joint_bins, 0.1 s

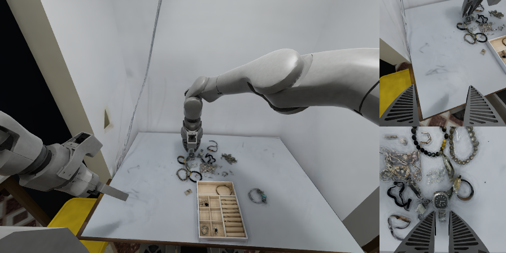R joints 12 7 -139 -42 -2 36 40, 394 12 34, 29 0 -96, 0 100 0, 31. L joints 154 75 -73 -143 -132 65 48, 62 274 145, 38 -14 -91, -35 -94 0, 119. Base. Camera -236 23 577, 85 0 -53, 1 -100 2

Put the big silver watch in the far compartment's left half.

127 129 128 130 128 129 128 61 128 128 128 128 128 128 128 252 128 128 128
